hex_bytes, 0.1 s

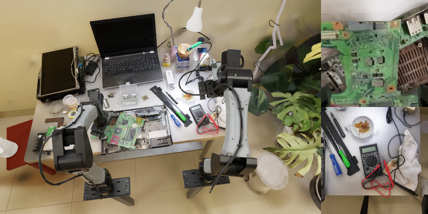R 199 655 462, -5 89 46, 99 -1 13, 98. L -304 912 423, -4 99 10, 28 -9 96, 86. Camera 972, -2 86 51, 100 2 0

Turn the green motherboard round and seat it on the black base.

8008008008008008000008057FF83C8187F07FE222
